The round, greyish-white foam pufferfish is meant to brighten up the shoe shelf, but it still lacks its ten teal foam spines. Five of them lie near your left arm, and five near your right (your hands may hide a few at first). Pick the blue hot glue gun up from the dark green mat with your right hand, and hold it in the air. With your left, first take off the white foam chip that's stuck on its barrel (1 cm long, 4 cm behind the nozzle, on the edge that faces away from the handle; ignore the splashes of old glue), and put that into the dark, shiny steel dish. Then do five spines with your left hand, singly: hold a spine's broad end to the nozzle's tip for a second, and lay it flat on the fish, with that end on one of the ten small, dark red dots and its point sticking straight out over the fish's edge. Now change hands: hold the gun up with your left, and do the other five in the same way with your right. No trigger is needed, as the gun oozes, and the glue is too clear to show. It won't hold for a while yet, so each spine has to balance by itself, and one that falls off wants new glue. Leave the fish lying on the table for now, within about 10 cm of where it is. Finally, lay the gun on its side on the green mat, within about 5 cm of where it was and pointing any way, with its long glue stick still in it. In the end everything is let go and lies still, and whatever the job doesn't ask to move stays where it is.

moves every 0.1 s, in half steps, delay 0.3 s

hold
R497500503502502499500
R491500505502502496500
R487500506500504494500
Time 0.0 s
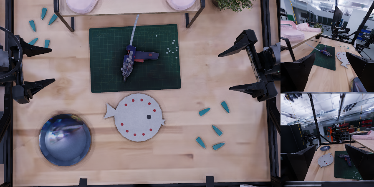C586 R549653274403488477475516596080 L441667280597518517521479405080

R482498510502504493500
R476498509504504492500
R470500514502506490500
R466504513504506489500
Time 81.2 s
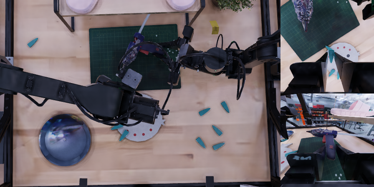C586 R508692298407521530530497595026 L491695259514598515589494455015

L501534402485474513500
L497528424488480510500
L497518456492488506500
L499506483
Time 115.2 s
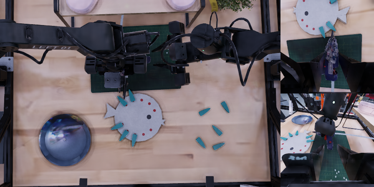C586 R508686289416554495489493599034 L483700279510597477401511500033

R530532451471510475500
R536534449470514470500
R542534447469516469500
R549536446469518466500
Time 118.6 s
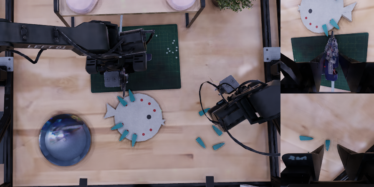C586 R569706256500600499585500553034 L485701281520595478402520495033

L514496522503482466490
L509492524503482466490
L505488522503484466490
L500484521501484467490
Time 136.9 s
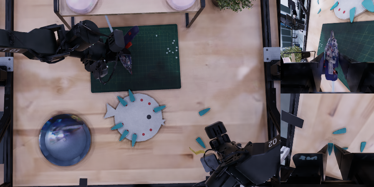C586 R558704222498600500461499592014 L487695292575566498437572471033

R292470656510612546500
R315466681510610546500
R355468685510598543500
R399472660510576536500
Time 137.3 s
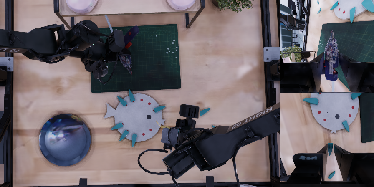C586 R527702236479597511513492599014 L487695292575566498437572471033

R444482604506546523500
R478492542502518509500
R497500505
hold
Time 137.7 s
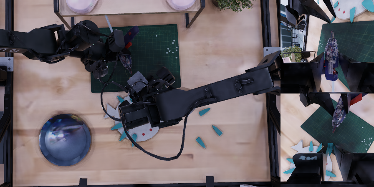C586 R495696273467586540577499564014 L487695292575566498437572471033

hold
hold
hold
hold
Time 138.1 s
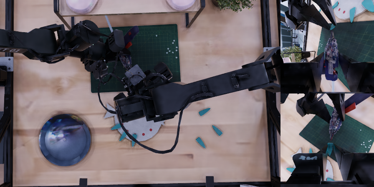C586 R493695275467585542579501561014 L487695292575566498437572471033

R498500504
R495498507
R494498508
R492498506
R495496507
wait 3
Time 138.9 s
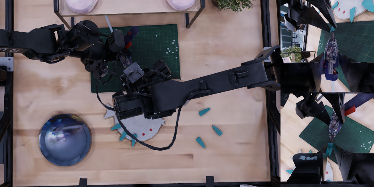C586 R492695277467585541579501561014 L487695292575566498437572471033

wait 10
R503506495499496496500
R510518481493484485500
R522530464486468470500
R534540448479456460500
R542538438474448457500
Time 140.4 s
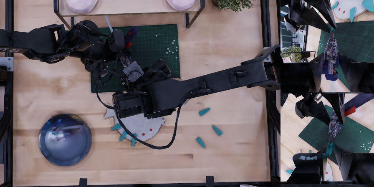C586 R493696277468586540578500562014 L487695292575566498437572471033

R549534438471448459500
R546526440470452465500
R538516452474462472500
R525508471483476483500
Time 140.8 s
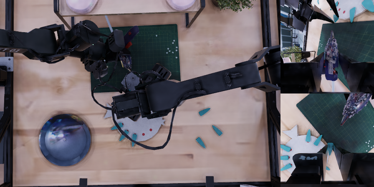C586 R500702266485597518555494583014 L487695292575566498437572471033

R510504487492490494500
hold
hold
hold
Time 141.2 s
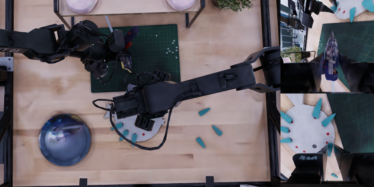C586 R507705258499600500534501594014 L487695292575566498437572471033

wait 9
R501500502503466500500
R500500500503430500500
R502500499506410500500
R500498500506410500500
R501498502506414500500
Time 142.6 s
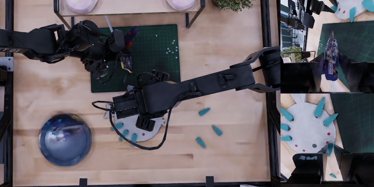C586 R507705258499600499521501598014 L487695292575566498437572471033

R501498502504412502500
R500500500504410502500
R499500498504412502500
R497506500503448500500
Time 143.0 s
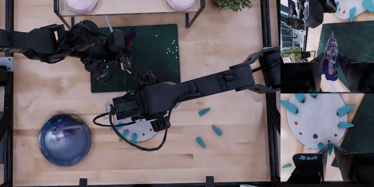C586 R507705258500600500459500591014 L487695292575566498437572471033

R500516500502484499500
R500518500
R498516501
R498510501
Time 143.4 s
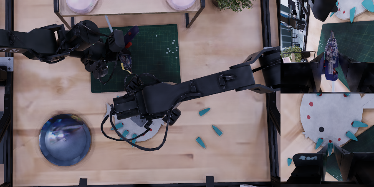C586 R507706258499600500422500562014 L487695292575566498437572471033

R500504500500500500514
R500502497500498500507
hold
hold
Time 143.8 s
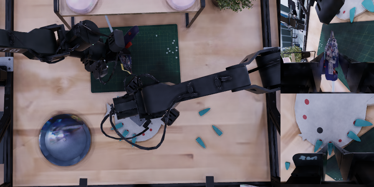C586 R507709258500600500423500564016 L487695292575566498437572471033

hold
hold
hold
R501490502
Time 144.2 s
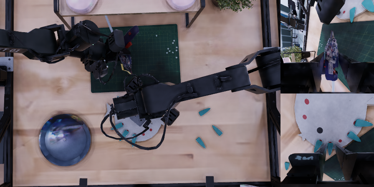C586 R507709258500600500422500563022 L487695292575566498437572471033

R501480502
R500472500500502500505
R500468500500500500505
R500472500
R500484500
R500494500
hold
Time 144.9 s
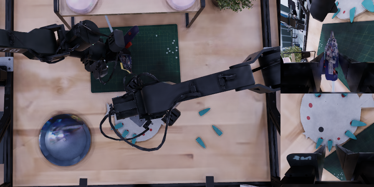C586 R507704258500600500422500563026 L487695292575566498437572471033

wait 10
R507502496500504500500
R531504484500510497500
R564508470502518493500
R594512460502524490500
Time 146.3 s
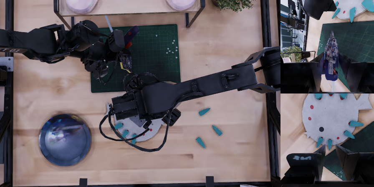C586 R507702258500600500422500563026 L487695292575566498437572471033

R614516462504530489500
R625520468504532489500
R625520481505530491500
R613520491506528492500
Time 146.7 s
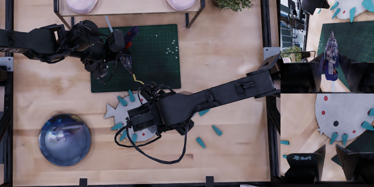C586 R521704252504600502431502573026 L487695292575566498437572471033

R590516498508522494500
R557510499505514496500
R524504501
hold
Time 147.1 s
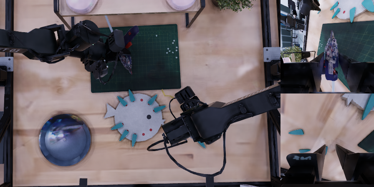C586 R544707249511599506447501585026 L487695292575566498437572471033

hold
hold
hold
hold
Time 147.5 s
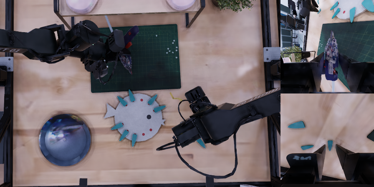C586 R549707249512599507451500587026 L487695292575566498437572471033

R500508500
R498516501
R498518501
R498518501
R500510500
R500504500500502500483
R499502498500500500483
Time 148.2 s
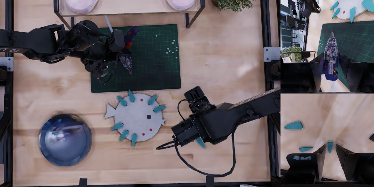C586 R549710249512599507451500587026 L487695292575566498437572471033

R500502500500500500490
R500500500500500500495
R500502500500502500495
R500502500500500500495
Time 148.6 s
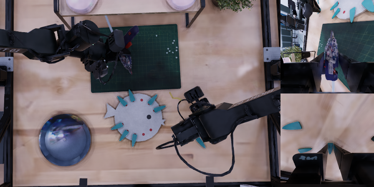C586 R549711249512599506451500587014 L487695292575566498437572471033

R501488502500500500505
R501476502
R500470500
R500468500
R499476498
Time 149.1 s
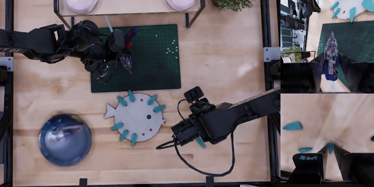C586 R549710249511599506451500587014 L487695292575566498437572471033

R500490500504534502500
R500496500505568503500
R500498500507588505500
R500500500507588505500
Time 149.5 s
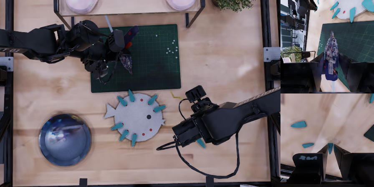C586 R549705249512599506454500589014 L487695292575566498437572471033

R500500500505552503500
R500498500501516502500
hold
hold
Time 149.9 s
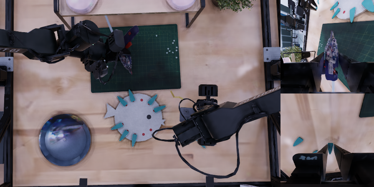C586 R549705249512599506507493599014 L487695292575566498437572471033

hold
hold
hold
hold
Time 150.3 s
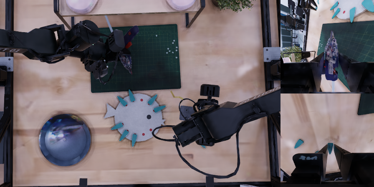C586 R549704249512599506509493599014 L487695292575566498437572471033

R483500504504506505500
R435496513510520518500
R378492532515540534500
R335484555520558549500
R316472576522570557500
R319464589522572560500
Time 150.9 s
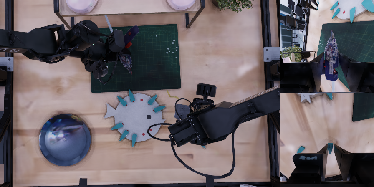C586 R541704251505599510519489598014 L487695292575566498437572471033

R341462594519568557500
R380466585514556548500
R428476558509536529500
R472490523505514512500
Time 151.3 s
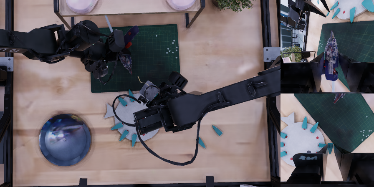C586 R506699266476592530564492576014 L487695292575566498437572471033

R493498504
hold
hold
hold
